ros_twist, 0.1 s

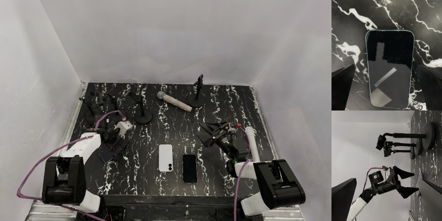R 347 -141 177, 80 60 0, -1 1 -100, 90. L 323 281 42, 37 -31 -88, -73 -68 -7, 90. Camera -82 36 943, 57 -1 -82, 1 -100 2

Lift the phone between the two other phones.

right_twist: {linear: {x: 0.000, y: 0.000, z: 0.000}, angular: {x: 0.00, y: 0.00, z: 0.00}}
right_gripper: {position: 0.090}
left_twist: {linear: {x: -0.006, y: -0.002, z: -0.019}, angular: {x: -0.01, y: 0.08, z: -0.02}}
left_gripper: {position: 0.090}
